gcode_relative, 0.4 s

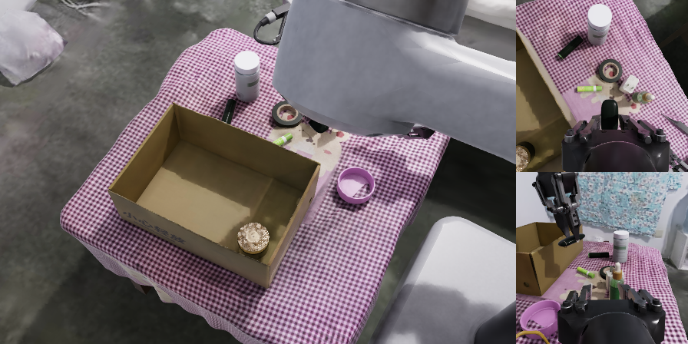R 423 -155 79, 89 31 -34, 33 -94 -1, 42. L 495 -62 137, 11 -17 -98, -41 -90 11, 29. Camera 284 457 869, 27 -43 -86, -85 -53 0

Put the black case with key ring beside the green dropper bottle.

T1 G91 G1 X-20.0 Y22.7 Z-4.1 A-2.3 B6.9 C-1.2 S43.7
T2 G91 G1 X-2.1 Y-28.5 Z-37.5 A-1.2 B-0.6 C3.6 S16.3
